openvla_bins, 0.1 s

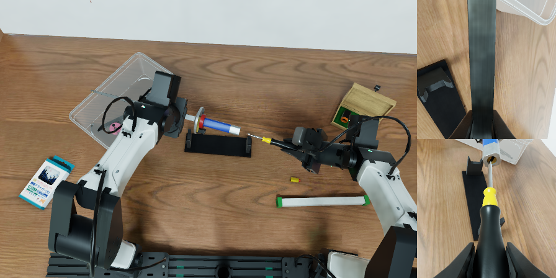R 205 18 828, -79 -16 59, 31 -94 16, 24. L -83 -67 872, 17 -11 98, 25 -96 -15, 14. Camera 933, 2 -41 -91

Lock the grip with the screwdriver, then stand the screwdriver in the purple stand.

126 128 128 127 128 129 31 128 129 128 124 128 131 0
